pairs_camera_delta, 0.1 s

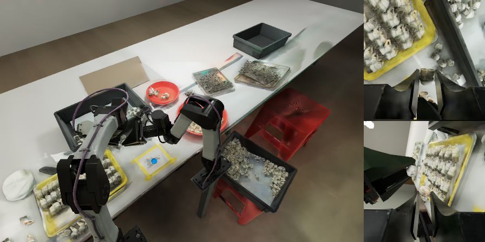R -255 99 851, -99 16 1, 6 36 93, 17. L -319 91 821, -63 40 66, -13 -90 42, 25. Camera 837, 0 -65 -76

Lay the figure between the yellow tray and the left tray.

R: position x=-8 y=-18 z=-16 rotation rx=+2.1 ry=-4.2 rz=+4.3 grip=-17 | L: position x=+0 y=+0 z=+0 grip=-25
